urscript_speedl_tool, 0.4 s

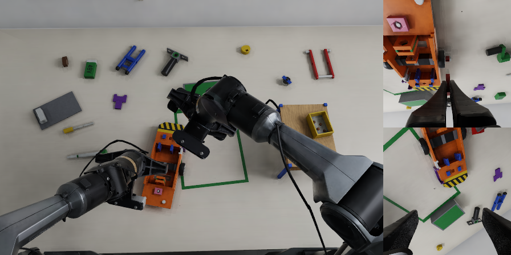R 8 685 327, -21 94 28, -84 -32 43, 94. L -130 766 257, 9 87 49, -98 0 18, 5. Camera 850, 0 91 41, 100 0 0

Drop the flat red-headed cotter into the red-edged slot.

speedl(in_tool([0.000, 0.000, 0.000, 0.00, 0.00, 0.00]), a=5) # right
rq_move(13) # right
speedl(in_tool([0.010, -0.004, 0.016, 0.02, -0.03, 0.01]), a=5) # left
rq_move(255) # left
